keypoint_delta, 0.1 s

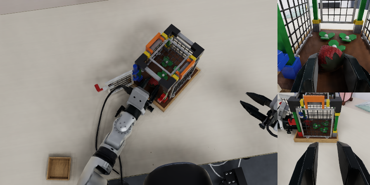R 282 762 211, -72 29 63, 65 -1 76, 25. L 45 902 302, 55 11 83, 83 1 -56, 31. Camera 938, 0 96 29, 100 0 0

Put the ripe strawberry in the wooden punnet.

R500500500497500497503500503 L496496494496501502503501497
